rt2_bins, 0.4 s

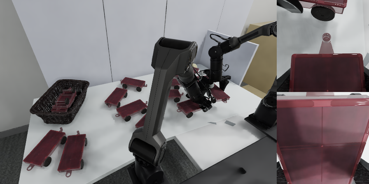R 215 -226 82, -28 -4 -96, -21 -97 10, 74. L 178 -95 73, 1 -59 -81, -100 -1 0, 73. Camera -229 435 569, 74 -33 -58, -41 -91 0

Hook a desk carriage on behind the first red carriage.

0 122 130 130 128 129 71 96 128 128 107 128 128 128 98
